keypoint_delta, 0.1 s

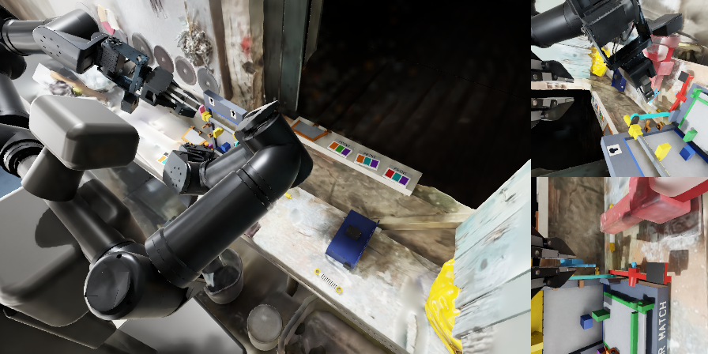R -102 675 604, 49 66 57, -76 0 65, 10. L -189 456 607, 82 54 -18, 21 0 98, 20. Camera 824, 0 77 64, 100 0 0

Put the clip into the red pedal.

R500503501492500505507500493 L500500500501500504499501496
